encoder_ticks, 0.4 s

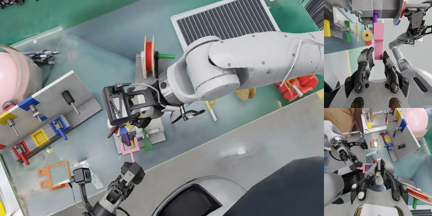R joints -16 -36 20 -121 -12 -4 44, 392 -4 285, 29 76 -58, 93 -36 -1, 7. L joints 104 -80 -88 -112 -9 -2 -68, 287 36 193, 28 -96 -1, 1 -1 100, 23. Camera 224 2 891, 20 -16 -97, -62 -78 0
1865,1635,2273,673,1913,2001,2550,7,3226,1137,1050,772,1940,2027,1275,23

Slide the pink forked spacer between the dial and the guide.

1851,1636,2262,677,1895,1997,2533,0,3226,1137,1050,772,1940,2027,1275,0
